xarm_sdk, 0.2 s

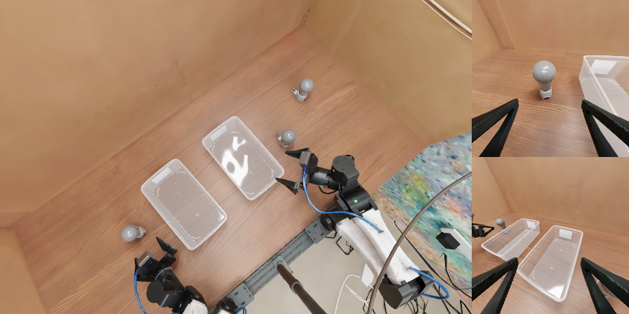R 263 -194 243, 82 50 -30, 50 -86 -8, 94. L 332 339 122, 92 13 -37, 14 -99 0, 94. Camera 228 24 1026, 20 -14 -97, -61 -79 -1
right.set_servo_cartesian([263.4, -194.2, 243.1, -165.1, -71.9, 15.7])
right.set_gripper_position(850)
left.set_servo_cartesian([332.3, 339.2, 122.1, -179.7, -68.5, 7.6])
left.set_gripper_position(850)

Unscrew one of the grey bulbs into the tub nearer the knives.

right.set_servo_cartesian([266.5, -190.5, 262.0, -170.5, -73.4, 24.3])
left.set_servo_cartesian([347.4, 348.8, 128.4, -179.3, -69.8, 7.3])
